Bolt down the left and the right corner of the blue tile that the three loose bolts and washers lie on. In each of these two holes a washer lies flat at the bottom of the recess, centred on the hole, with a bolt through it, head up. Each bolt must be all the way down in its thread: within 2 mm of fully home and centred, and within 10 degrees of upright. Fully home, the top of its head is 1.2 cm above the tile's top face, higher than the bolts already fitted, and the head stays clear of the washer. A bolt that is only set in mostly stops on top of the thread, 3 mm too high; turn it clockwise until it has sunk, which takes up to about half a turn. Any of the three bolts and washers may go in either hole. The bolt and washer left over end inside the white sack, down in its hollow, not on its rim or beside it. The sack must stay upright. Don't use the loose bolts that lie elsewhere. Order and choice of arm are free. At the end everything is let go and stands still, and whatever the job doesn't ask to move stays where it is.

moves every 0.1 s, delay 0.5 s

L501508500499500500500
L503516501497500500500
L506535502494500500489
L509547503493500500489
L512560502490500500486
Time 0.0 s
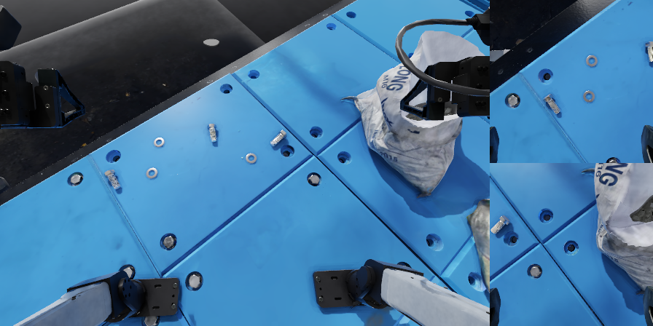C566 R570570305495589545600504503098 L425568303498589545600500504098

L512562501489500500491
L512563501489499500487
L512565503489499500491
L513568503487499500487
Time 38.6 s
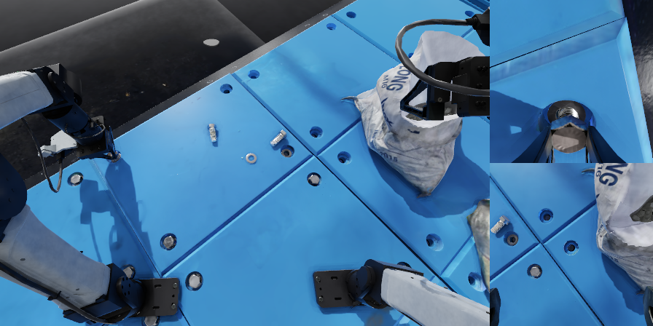C566 R570570305495589544600504503098 L408640318501600499467502594024

L500508498499575500500
L500509498499581500500
L500509498499584500500
L500510498500585500500
L500511498500586500500
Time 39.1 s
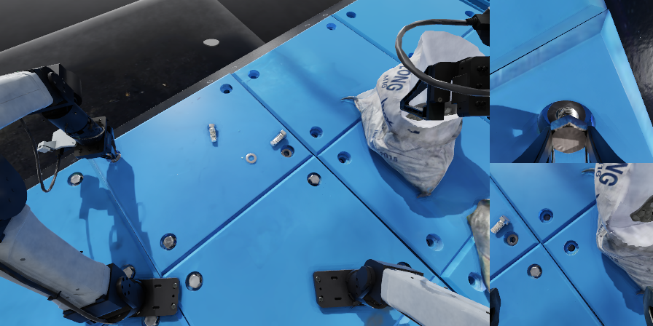C566 R570570305495589544600504503098 L408640318502600499495501600023

L501513498500588501500
L500514500500599501500
L500500500500500500500
L500500500500500500500
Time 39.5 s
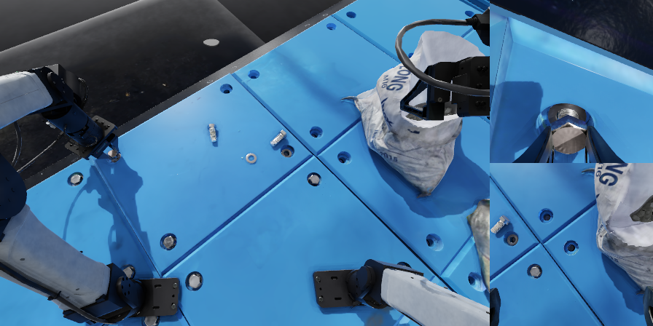C566 R570570305495589544600504503098 L407640319502600498563500577024

L500499501500495500500
hold
hold
L500500501500503500525
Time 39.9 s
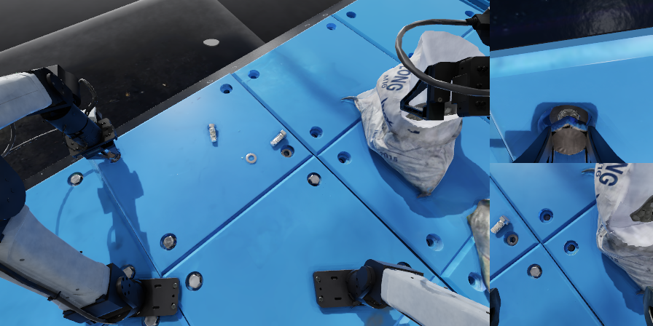C566 R570570305495589544600504503098 L408640319502600498588499547024

L500499501500503500525
L500499501500502500513
hold
hold
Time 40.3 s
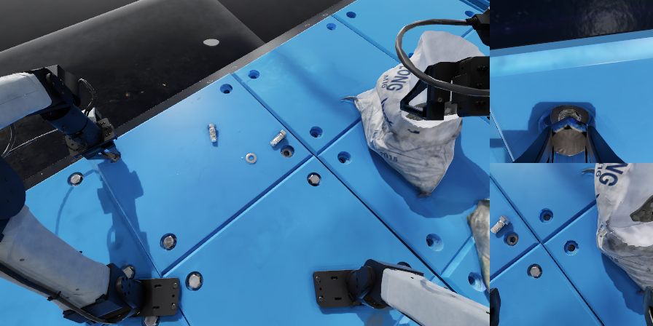C566 R570570305495589544600504503098 L407640319502600498585499553023

hold
R494506501499498500500 L500490499
R487511502497497500500 L500480498
R472527504494493499491 L495462493
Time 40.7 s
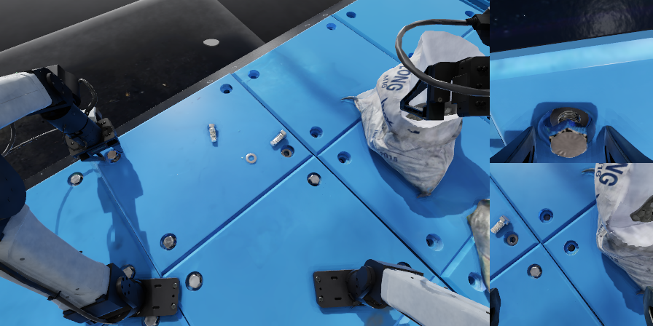C566 R570570305495589544600504503098 L407640319502600498586499551047

R461539505491491499491 L490448488
R453549505488490498489 L486450489504500503500
R452551506488491497493 L485458492506500504500
R451555507487491496490 L491475493504501503500
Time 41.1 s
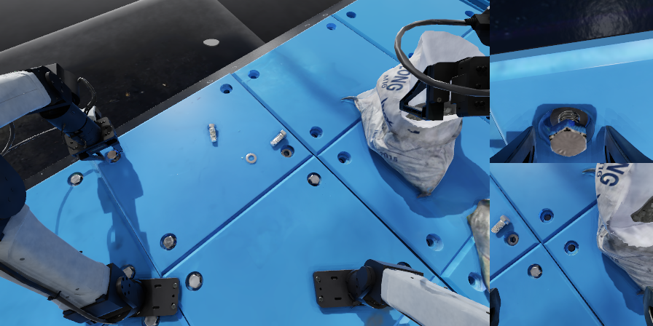C566 R568570305494590544600504506098 L407638319503600497586499551047

R452556506486492495493 L495487494
R452555506487491494490 L497490496
R452554506488491494493 L498490497
R452554506488491493490 L498490497
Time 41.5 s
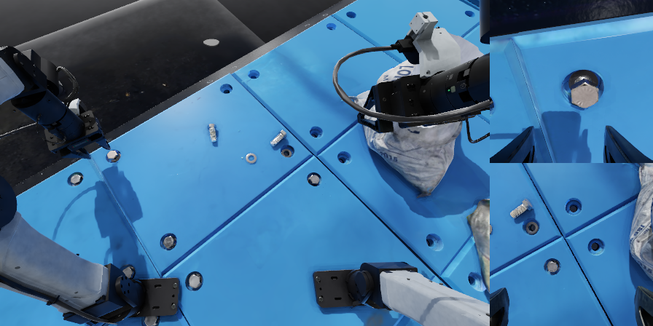C566 R552583308488593534597504523083 L404626316503600497586499551047

R452555505488490493493 L498490497
R452554506489490493490 L498491498
R450550509491489493493 L499493498
R451540513493490494491 L500497498
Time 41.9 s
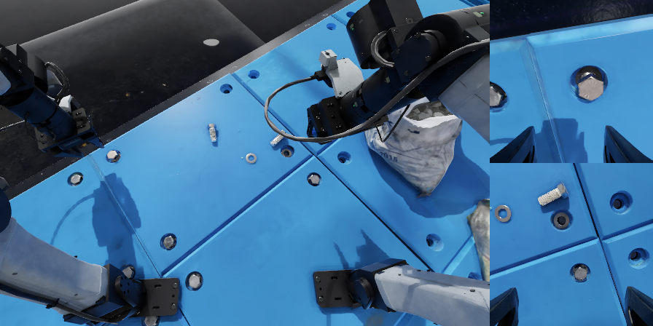C566 R534600310488597519593504537070 L403625315503600497586499550047

R453533514495490495494
R466521512498493496495 L500502499
R476513509499495497500 L501502499
R488504507500498498500 L501502499
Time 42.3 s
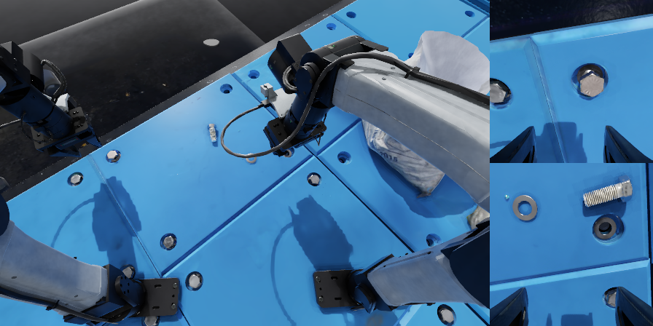C566 R518620310494600501587504550058 L403623315501600498586500551047

R494500507 L501502499
R498500504 L501502499
R498500504 L501502499
R498500504 L501502499
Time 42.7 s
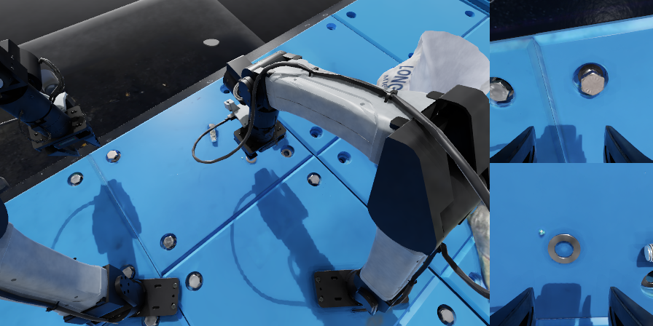C566 R505630313498600495581504558050 L403622315501600499586500551047

R498501503 L501502499
R499501503 L501502499
L500502499
hold
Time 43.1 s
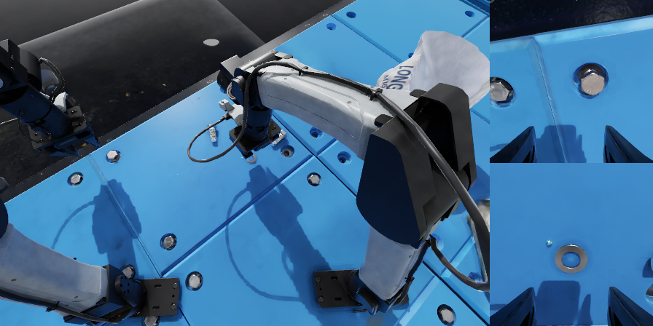C566 R504630314498600495581504558050 L403622315501600499586500551047

hold
L501502499
hold
hold
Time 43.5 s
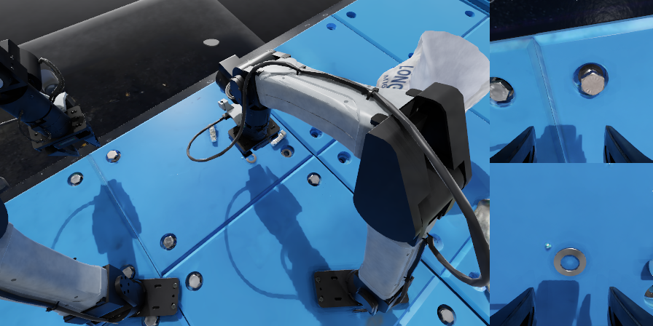C566 R504630315499600495581503558050 L403622315501600499586500551047

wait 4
R499509499
R499516498
R501517497
R504520493
R505522492498500498500
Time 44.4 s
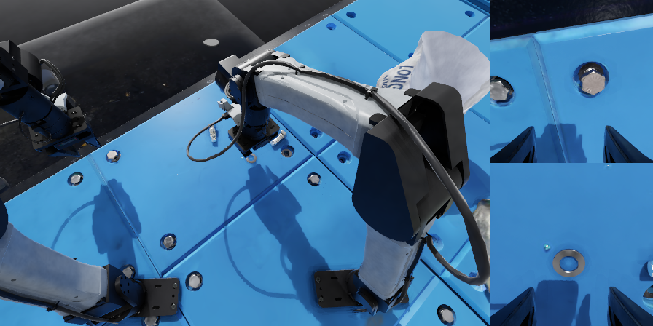C566 R504630315500600495581503558050 L403623314501600498586500551047

R505522492
R506519491497500498500
R506517492497500498500
R506517493
R506518493
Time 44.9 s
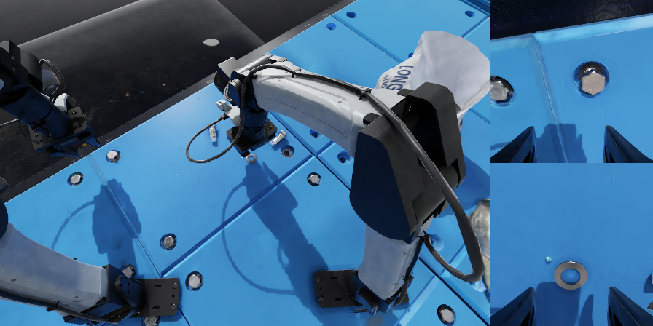C566 R502633316498600498581503559050 L403623314501600498586500551047

R507519492498500498500
R507516492498500498500
R507513492497500498500
R506510493497500498500
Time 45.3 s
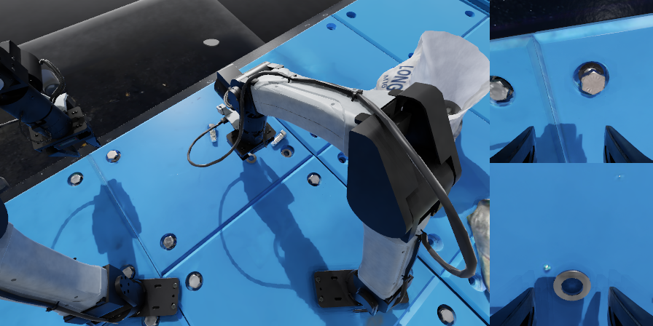C566 R502636316498600498581503559050 L403623314501600498586500551047

R506509493
R505508493
R505507494
R505507494
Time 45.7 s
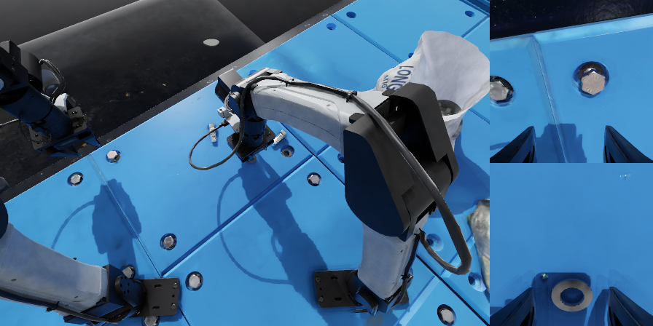C566 R503639315499600497581503559050 L403623314501600498586500551047

R503505496
R501503498
R500501500
hold
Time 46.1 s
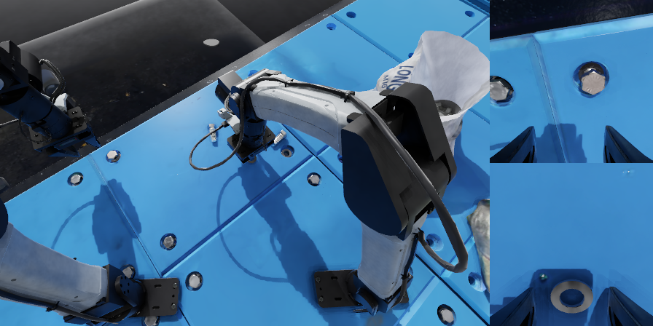C566 R503640315500600496581503559050 L403623314501600498586500551047

R500501500500500500473
R500501500500500500473
R500501500500500500487
R500501499500500500494
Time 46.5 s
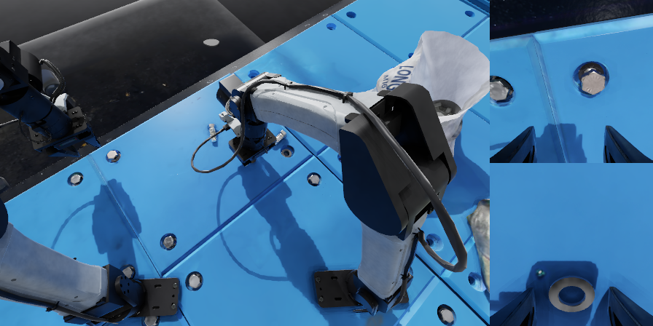C566 R504641314500600495581503559050 L403623314501600498586500551047

R500501499500500500494
R500501499500500500494
R501495499500500500504
R500489499
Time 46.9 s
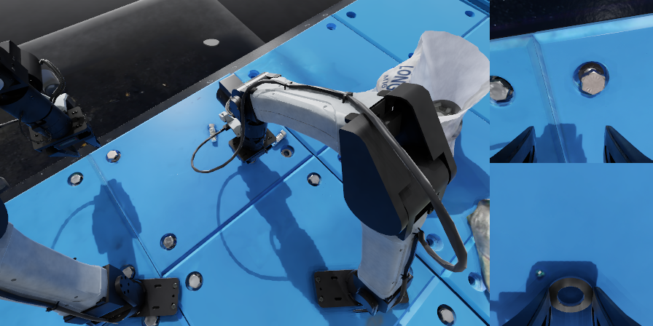C566 R504641314500600495581502559029 L403623314501600498586500551047

R500474500
R499459501
R509443510505503504500
R519433519511506508500
R540428522514511509500
R557429525516514510500
R569437519514515508500
R572446513512514506500
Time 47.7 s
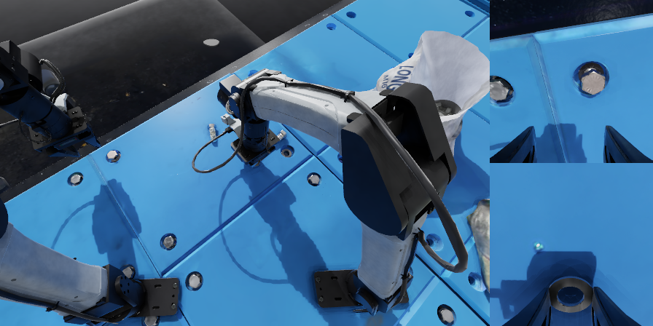C566 R506637311505599490581502558029 L403623314501600498586500551047

R570449511512513505500
R569449510512512505500
R569448509513512504500
R568446510514512504500
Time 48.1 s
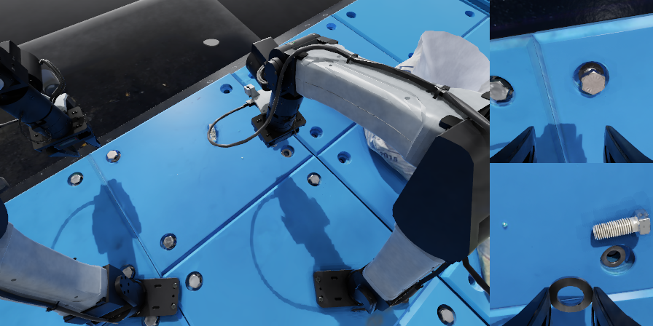C566 R522618319496600503590502544029 L403623314501600498586500551047

R566442513516511504500
R565437516518511503500
R566435516518512502500
R566436516518513501500
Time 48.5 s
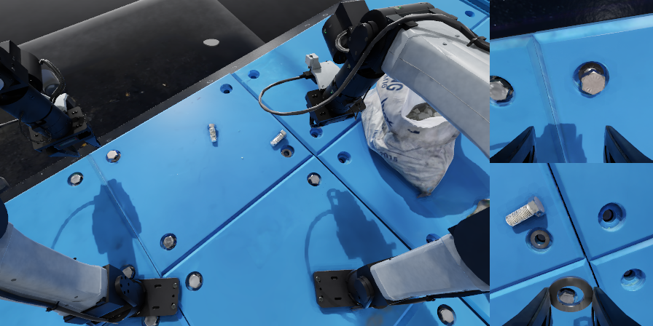C566 R547607323495599513597502525029 L403623314501600498586500551047

R569445518516520500500
R571459519511526500500
R569478519505536500500
R569489519503545500500
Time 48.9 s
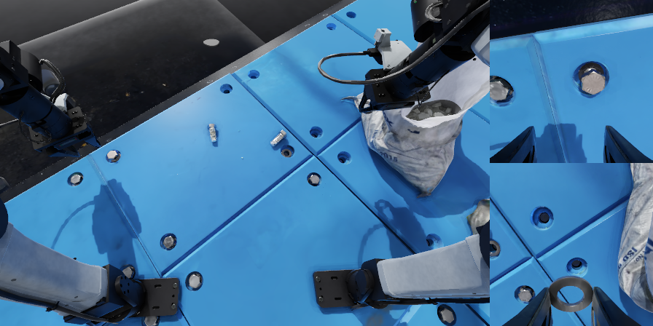C566 R571595327497597524600502506029 L403623314501600498586500551047

R558507515500548501500
R550521509498549502500
R532531502496542503500
R520534499497536503500
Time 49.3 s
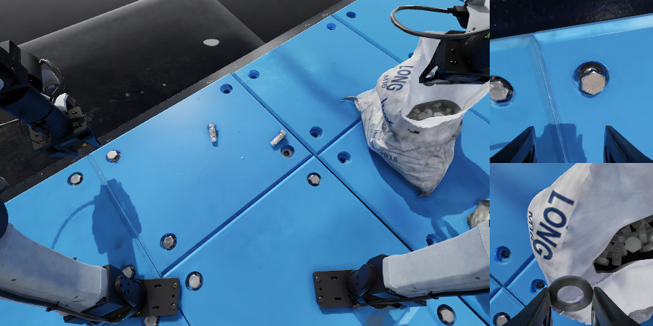C566 R594584334505594535598502479029 L403623314501600498586500551047

R511534498498530503500
R506539496496527504500
R504545495495524506500
R503547496495523506500
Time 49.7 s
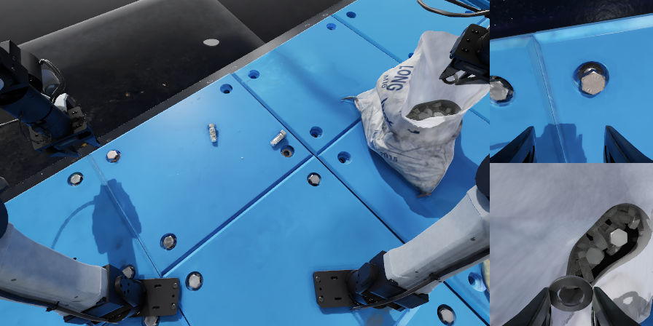C566 R608594340515596523579502439029 L403623314501600498586500551047

R502542496496521506500
R501536497497519505500
R501525498499515504500
R501516498500512503500
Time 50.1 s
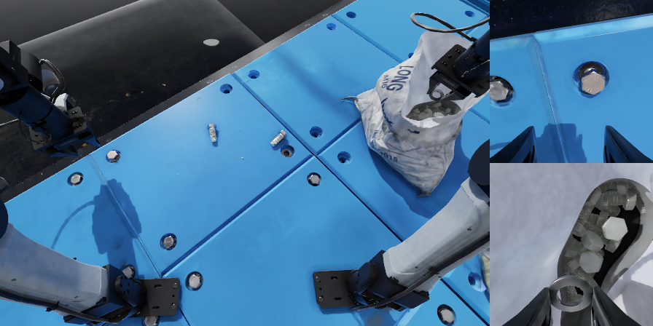C566 R610607340516598514560502420029 L403623314501600498586500551047

R501507499500508502500
R502502499501505502500
R502500500501503502500
R502499500
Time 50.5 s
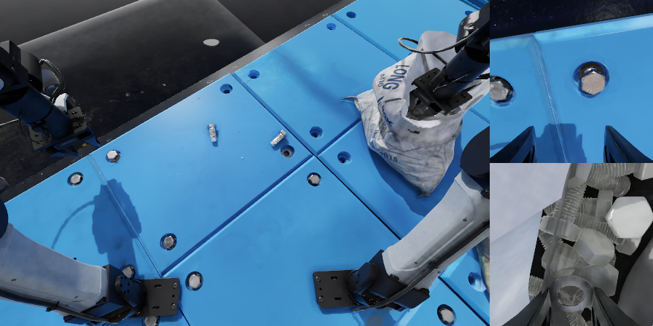C566 R610621340512599506544500410029 L403623314501600498586500551047

R502499500
R502499500
R502499500
R502499500
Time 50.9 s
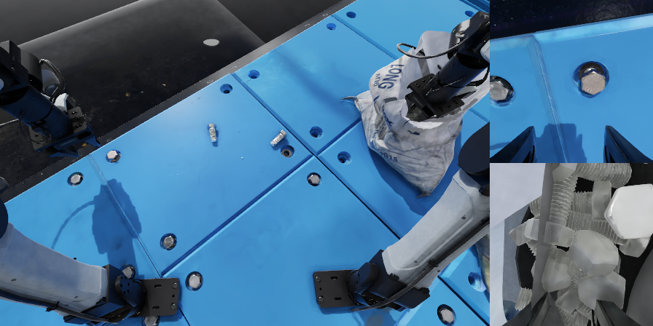C566 R609623340512599505539500408029 L403623314501600498586500551047

R501498500
R501498501
R501498501
R501498501
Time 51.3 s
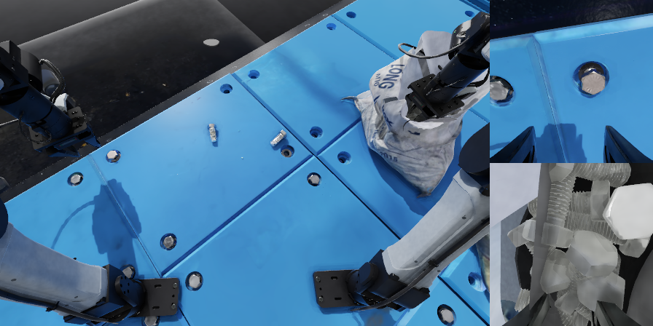C566 R610623340511599505538501408029 L403623314501600498586500551047

R500498501
R501498501
R501498501
R500498501
R501498501
R501498501
R500498501
R500498501
hold
hold
R500499500500500499514
R500499500500500499513
R500499500500500499508
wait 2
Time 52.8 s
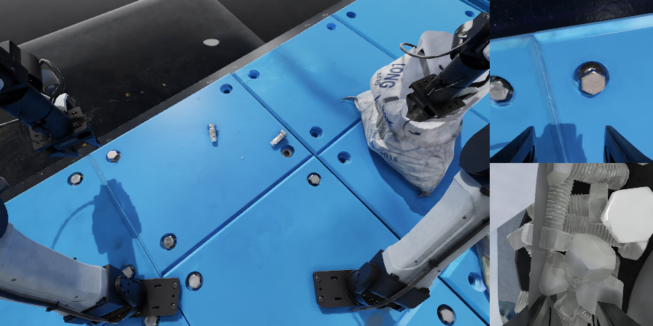C566 R610623340510599506538501407029 L403623314501600498586500551047

hold
R501490500500496498500
R502481500501493497500
R503456501504484493500
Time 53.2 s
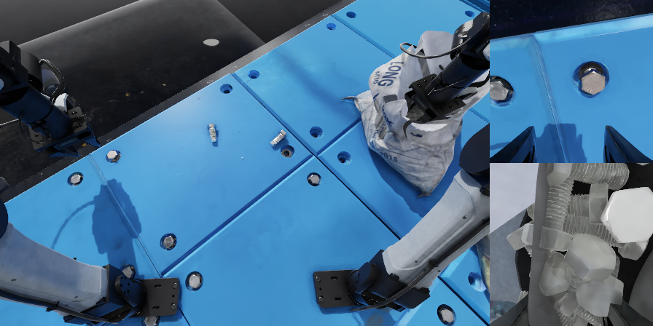C566 R610623340510599506538501407041 L403623314501600498586500551047

R504435502506476490500
R503413503510469487500
R503397504514464485500
R485402497515457486500
R468414491514451487500
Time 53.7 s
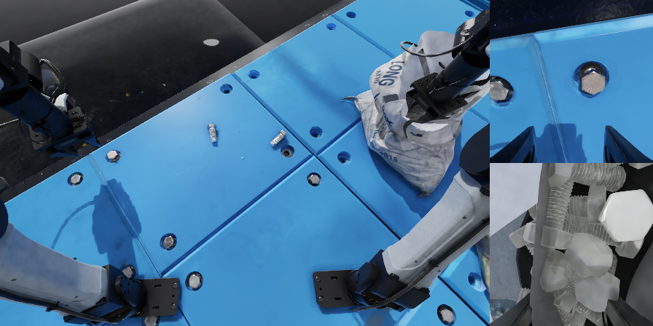C566 R610621340511599505541500409041 L403623314501600498586500551047

R442446485510450492500
R422476482506450496500
R412504485501458499500
R412518489499465500500
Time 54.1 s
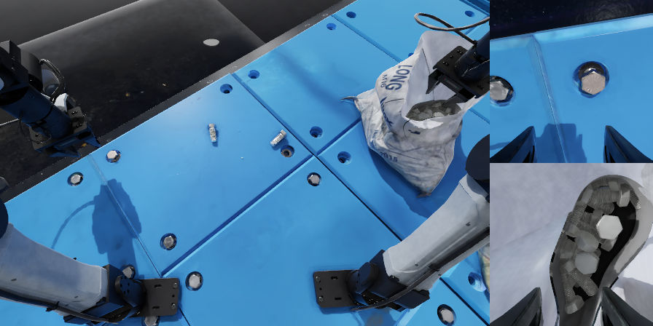C566 R611596340518596519566502425041 L403623314501600498586500551047

R415527493498476501500
R418529494498483502500
R422529495499489502500
R425529495499493501500
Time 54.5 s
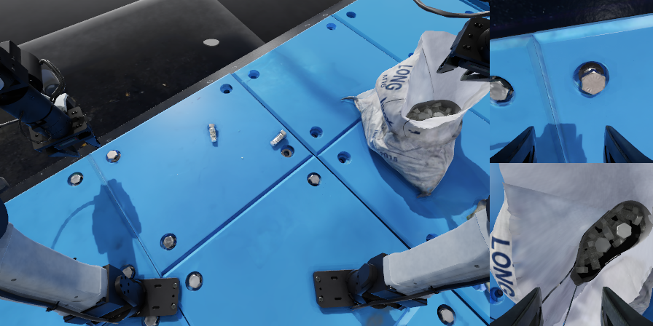C566 R591583334513592537593501463041 L403623314501600498586500551047

R428528494499495501500
R430529495499497500500
R431534497497497500505
R432541497495497499505
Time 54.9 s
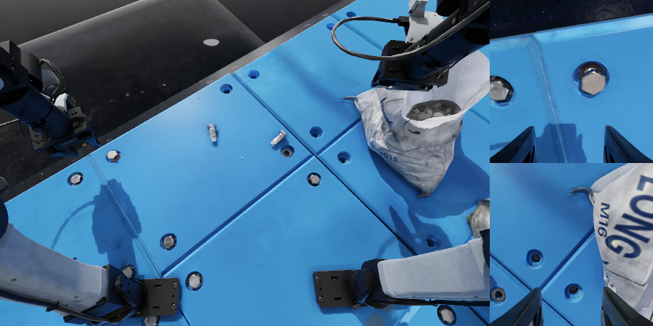C566 R562593334502593537599502489041 L403623314501600498586500551047

R432545498495497499500
R431541499496497499500
R430536501498497499500
R428530505500497500500
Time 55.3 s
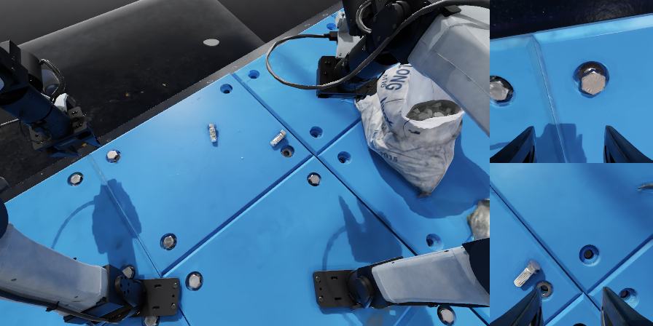C566 R536599334497592538600503499044 L403623314501600498586500551047

R427526507501496501500
R427527507501496501500
R433526506500496501500
R440526504500496500500
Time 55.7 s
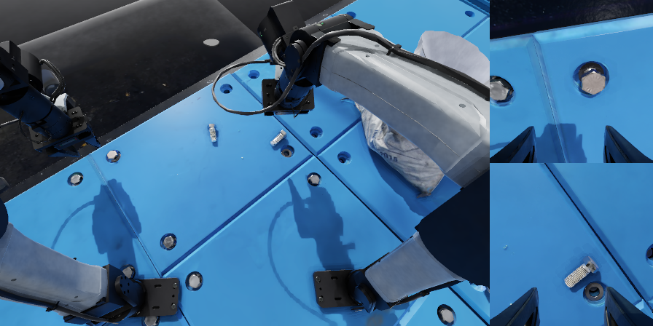C566 R512614333497595531600501507046 L403623314501600498586500551047

R458519502
R472513502500499499500
R487506501
R494502502
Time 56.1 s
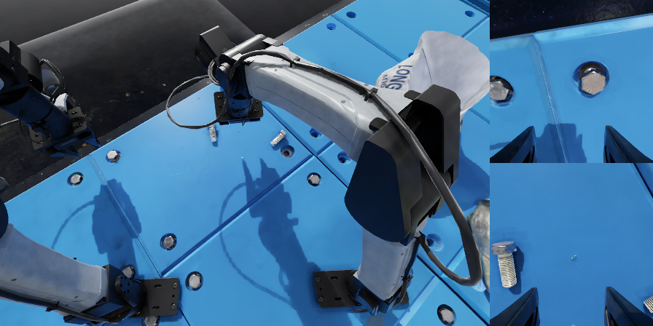C566 R487624335494595531599502514046 L403623314501600498586500551047

R498501501
R499502500
R499503500
R499504499
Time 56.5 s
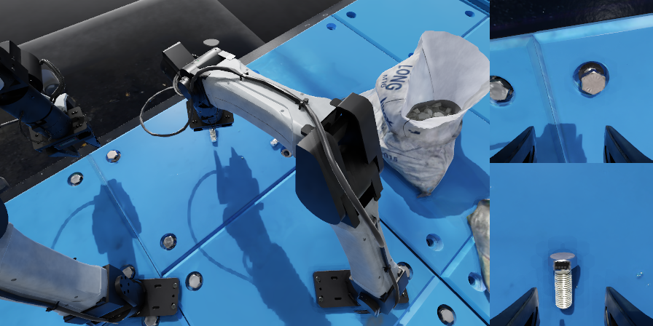C566 R476629335493595529599502517046 L403623314501600498586500551047

R499503499
R499501499
hold
hold
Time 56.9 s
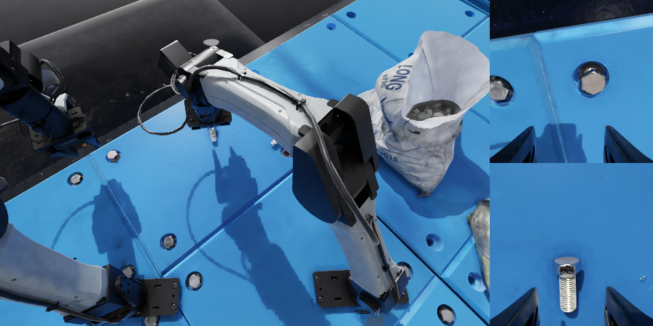C566 R476629336494595530599501516046 L403623314501600498586500551047

hold
R499506503
R498513507
R498521510
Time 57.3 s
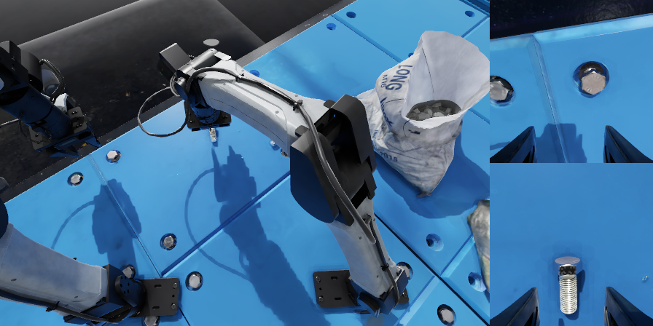C566 R475630335494595530599501517046 L403623314501600498586500551047

R498525512
R500521510
R500517508
R502510506
R503508505
R505507504
R505507503
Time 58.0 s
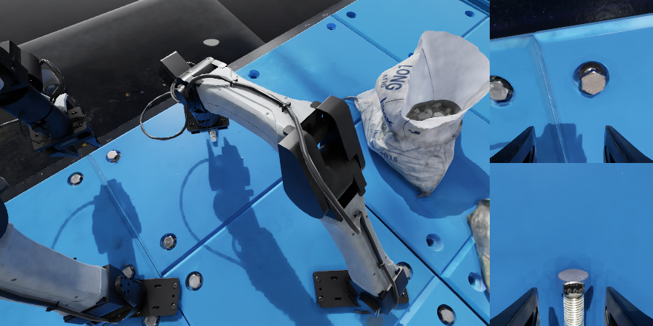C566 R474637337495595529599500517046 L403623314501600498586500551047

R505507503
R505506503
R505505503
R505505503
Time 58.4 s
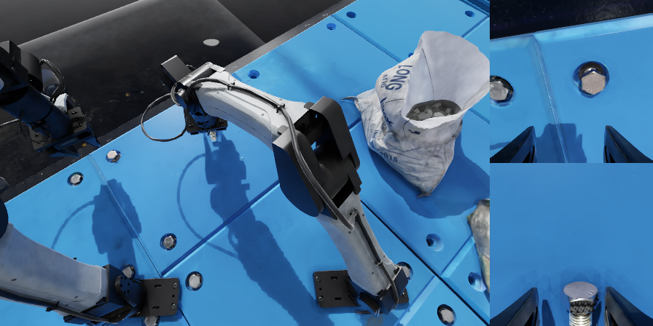C566 R473638338494595530599501517046 L403623314501600498586500551047

R505506501
R505506500
R504506497
R502505497
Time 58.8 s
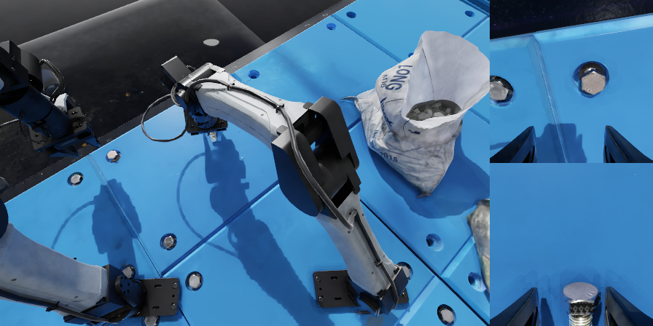C566 R473639338494595531599501517046 L403623314501600498586500551047

R501503497
hold
hold
hold
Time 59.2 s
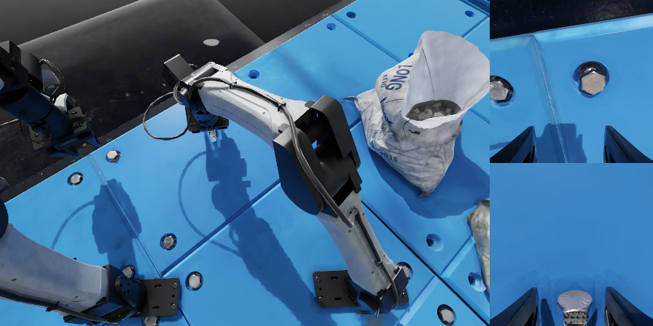C566 R474639339494595531599501517046 L403623314501600498586500551047

hold
hold
R499499500500500501469
R499499500500500501469
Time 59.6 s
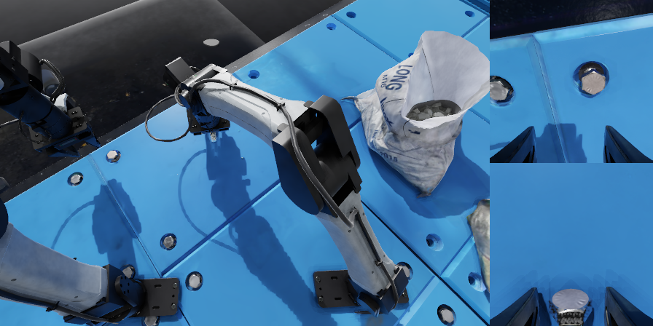C566 R474640339495595530599500517046 L403623314501600498586500551047

R499499500500500501485
R500498500500500501489
R500499500500500501489
R500499500500500501489
R505491500500501501490
